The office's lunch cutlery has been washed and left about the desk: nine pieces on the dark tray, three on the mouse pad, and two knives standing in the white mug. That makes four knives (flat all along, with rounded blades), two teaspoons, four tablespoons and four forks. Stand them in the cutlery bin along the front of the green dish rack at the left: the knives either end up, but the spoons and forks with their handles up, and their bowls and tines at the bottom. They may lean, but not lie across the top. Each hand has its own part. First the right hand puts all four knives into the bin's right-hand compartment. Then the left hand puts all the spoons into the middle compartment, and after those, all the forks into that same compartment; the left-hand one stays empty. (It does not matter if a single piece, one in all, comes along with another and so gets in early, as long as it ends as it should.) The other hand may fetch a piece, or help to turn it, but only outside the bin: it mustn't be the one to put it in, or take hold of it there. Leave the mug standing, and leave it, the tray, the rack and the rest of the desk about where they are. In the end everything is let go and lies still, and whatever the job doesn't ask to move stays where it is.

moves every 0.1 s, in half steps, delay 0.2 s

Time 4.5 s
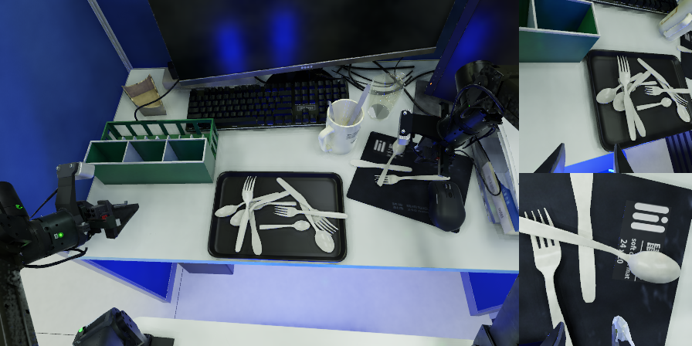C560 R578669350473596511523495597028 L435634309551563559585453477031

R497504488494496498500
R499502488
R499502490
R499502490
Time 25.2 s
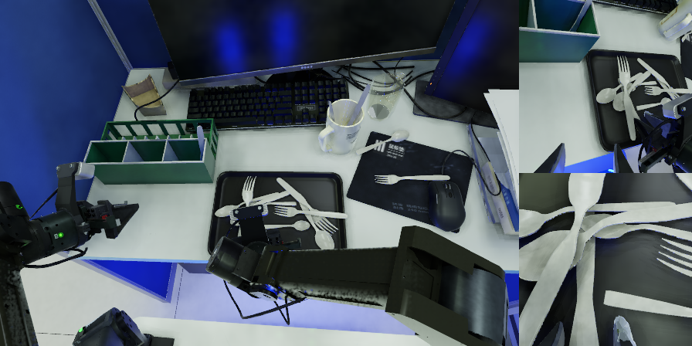C560 R486682310489574567598499517029 L435634309551563559585453477031

R496508496498496500471
R496508496498496500471
R496508496498496500485
R496506496498498498486
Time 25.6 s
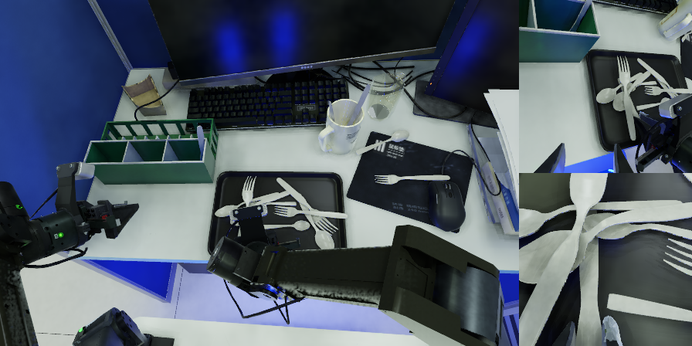C560 R486683310488573567598500518016 L435634309551563559585453477031

R498506496496498498486
R500506494496498500486
R500494494490498499490
R500480494484498497490
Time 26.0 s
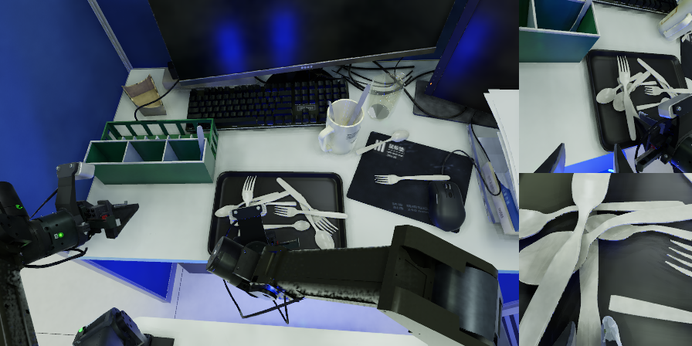C560 R486683310488573567598499518015 L435634309551563559585453477031

R502468494470498494490
R501460492459498493490
R503456492455500493490
R505454492457500493490
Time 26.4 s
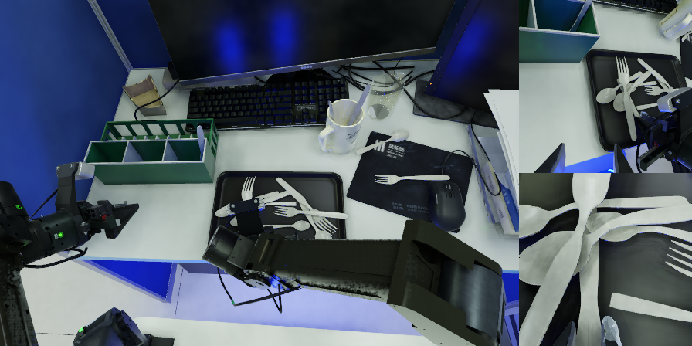C560 R485680310490582557598499520015 L435634309551563559585453477031

R508458495459502491490
R510460495459500489490
R510462493457500489490
R509462491457500489490
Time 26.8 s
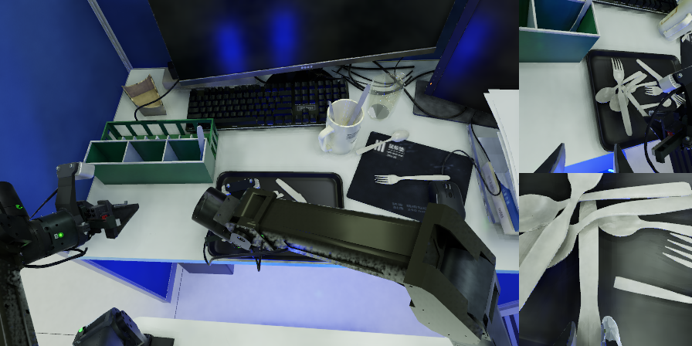C560 R485672309493595531598501519015 L435634309551563559585453477031

R513466489457498489490
R517466487457498487490
R526462476467498490490
R536460466477498491490
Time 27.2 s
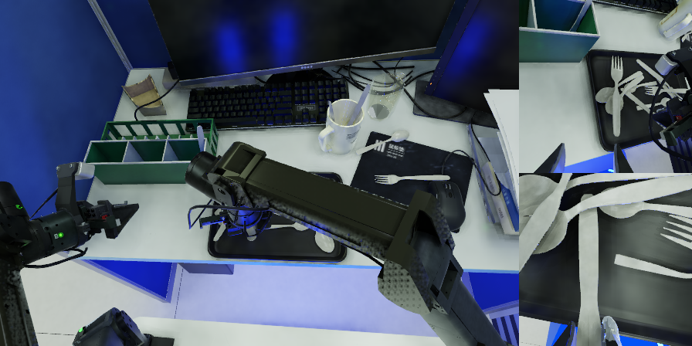C560 R484666308498600504598501519015 L435634309551563559585453477031

R539452455490498495490
R543442455
R528454470
R509476489
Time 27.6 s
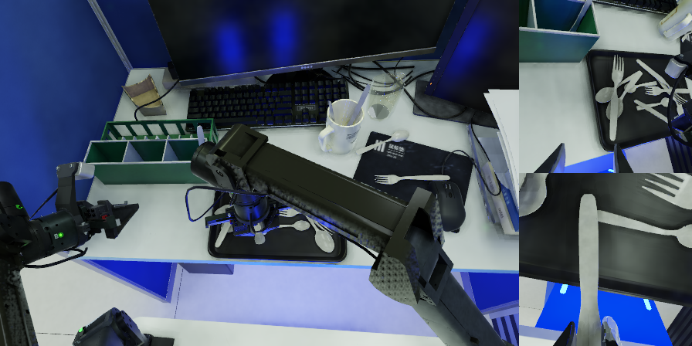C560 R491660302503599489598499520015 L435634309551563559585453477031

R502492500
R502492502
R500490502
R500490502
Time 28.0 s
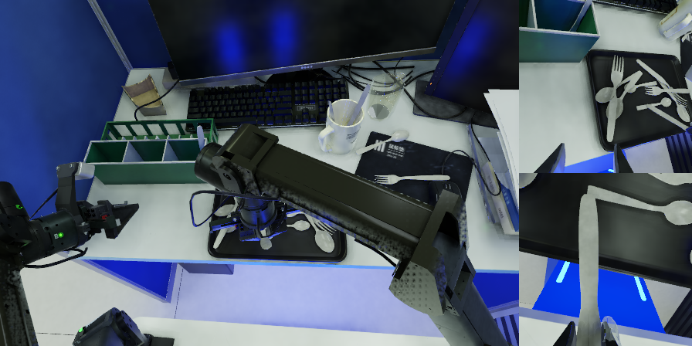C560 R493657299503599490598499520015 L435634309551563559585453477031

R502492502
R502494502
R502496502
R502496502
hold
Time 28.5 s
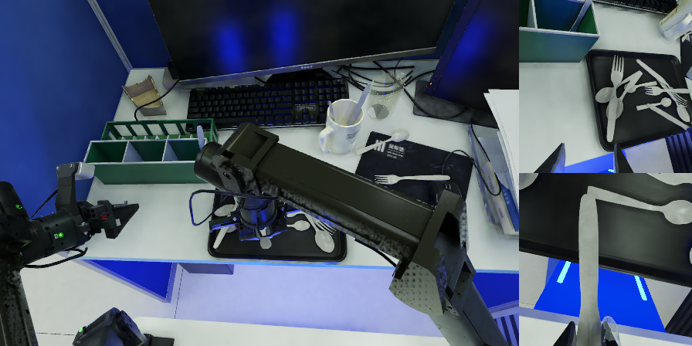C560 R493656299503599490598499520015 L435634309551563559585453477031

hold
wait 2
R496496502496506502490
R492494505494512506490
R485490511489524511490
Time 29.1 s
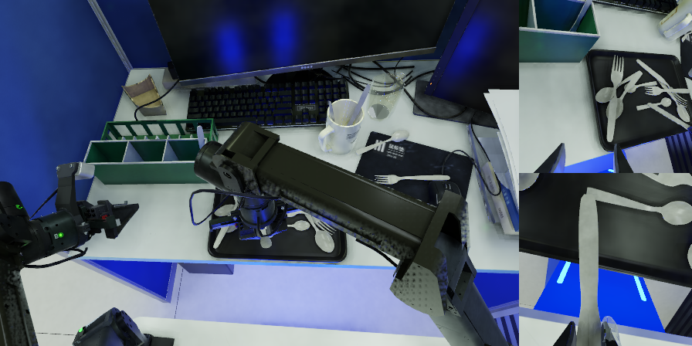C560 R493656300502600491598499519015 L435634309551563559585453477031

R479488515485532515490
R477486518481538517490
R477488516479538515490
R475488516479538515490
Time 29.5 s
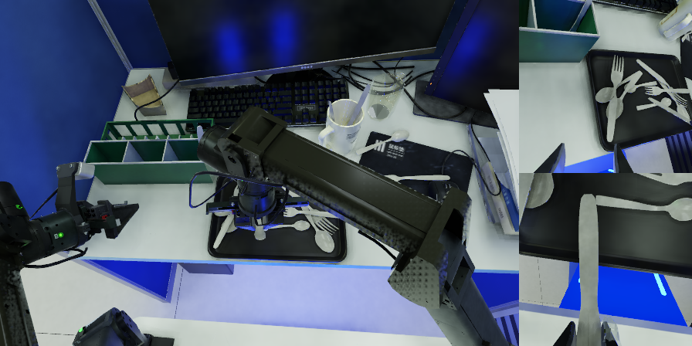C560 R490652303493599487600508504015 L435634309551563559585453477031

R473488516479538517490
R473486518481538517490
R471486520481538519490
R469486520481538519490
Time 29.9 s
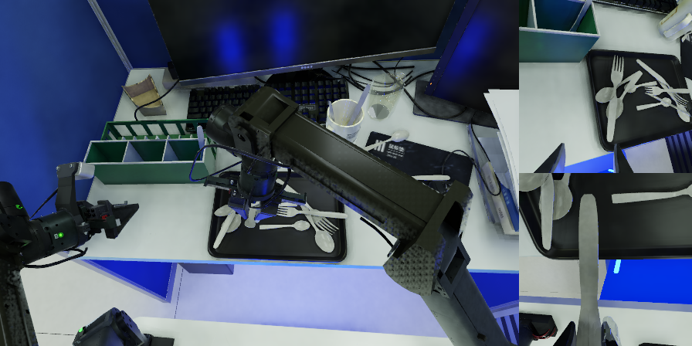C560 R486649306479596480596516479015 L435634309551563559585453477031

R469486520481538519490
R469484520481538519490
R469480522481540521490
R470474524481540523490
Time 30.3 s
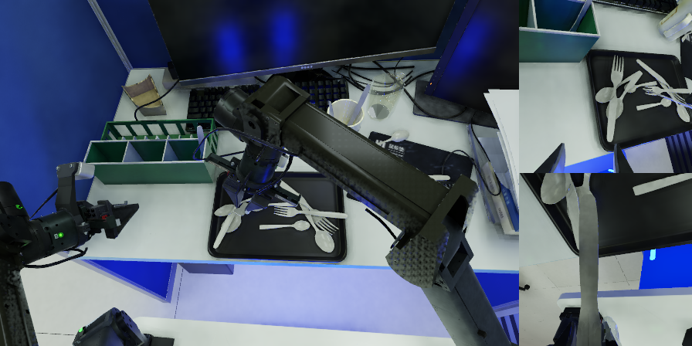C560 R482646310465591478586522454015 L435634309551563559585453477031

R468474524481538523490
R468476524481538521490
R470476524481538521490
R470474526483538523490
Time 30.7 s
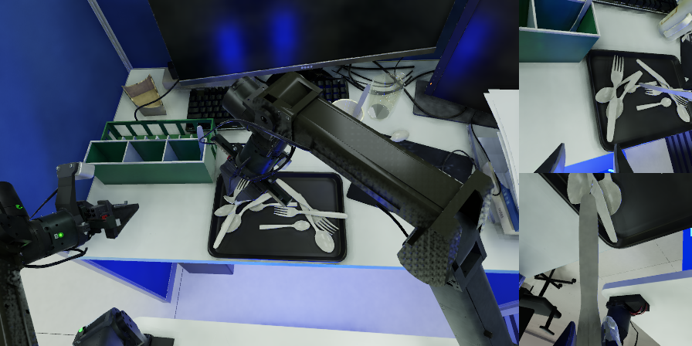C560 R477643315450584480569525432015 L435634309551563559585453477031

R470472528483538523490
R468472528483538523490
R468472528483538523490
R470472528484538525490
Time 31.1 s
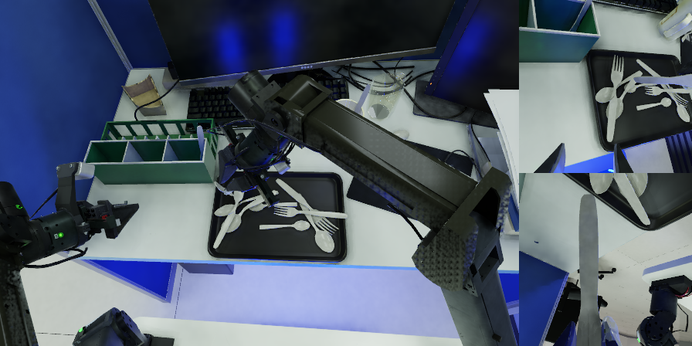C560 R473640319438577486547523415015 L435634309551563559585453477031

R470470528484536525490
R470470530484536525490
R470470530484536525490
R472470532485538523490
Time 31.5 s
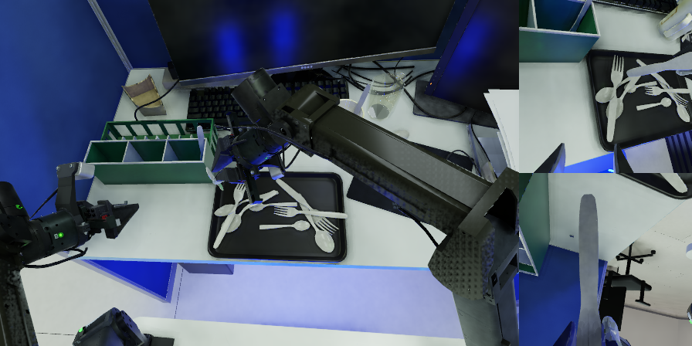C560 R469637324427569496522518404015 L435634309551563559585453477031

R472470532485538523490
R472470530485538523490
R472472532485538523490
R472472534485538523490
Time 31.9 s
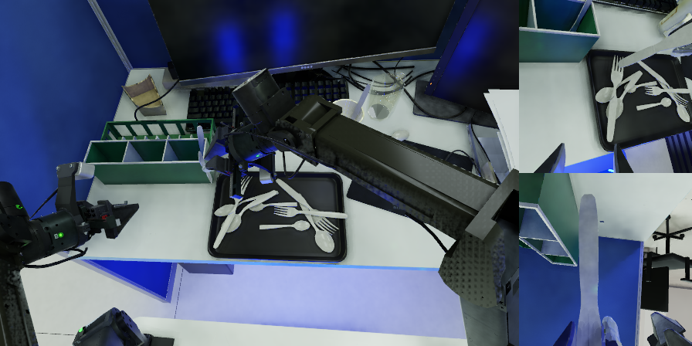C560 R465634329421560509497510401015 L435634309551563559585453477031

R474470534487538523490
R471466540489530519490
R467464546493524516490
R466470554497514512490
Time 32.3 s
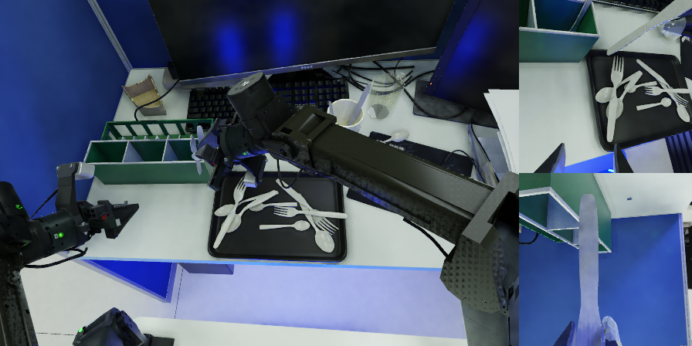C560 R461630335419553523472499404015 L435634309551563559585453477031

R468482556498506506490
R477492554
R487498547
R494514534
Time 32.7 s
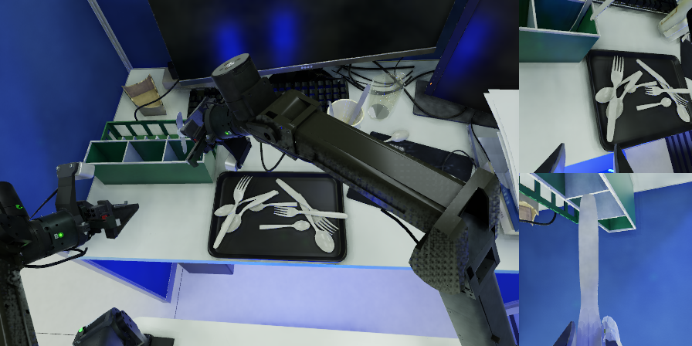C560 R455625345418549530463496407015 L435634309551563559585453477031

R500524526
R501536516
R499540508
R494548502504494504490
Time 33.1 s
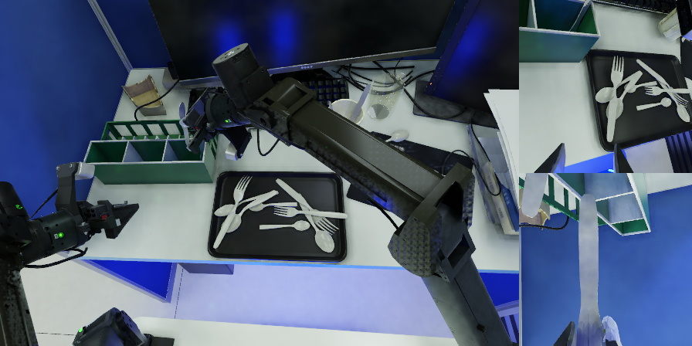C560 R455628351419551530462494408015 L435634309551563559585453477031

R494542502506494506490
R496540504507496508490
R498540506506498506490
R496520504507498508490
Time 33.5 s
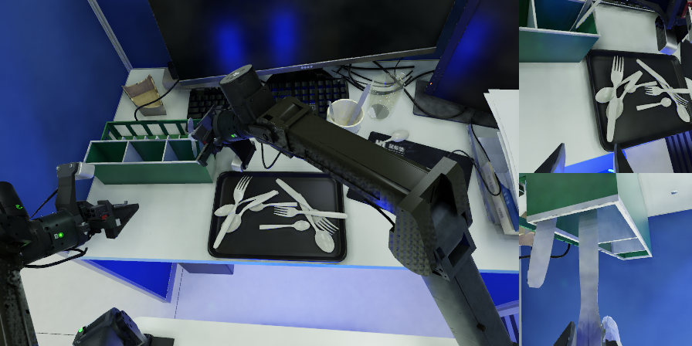C560 R456641351420552528463493407015 L435634309551563559585453477031

R494514504507496508490
R496516504506496506490
R496518504504496506490
R496514504504498504490
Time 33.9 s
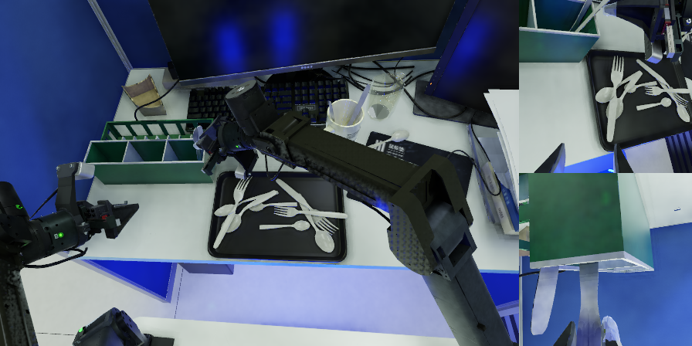C560 R456648351419552529463494407015 L435634309551563559585453477031

R494512504504498504490
R496514502504498504490
R496518504
R496518504
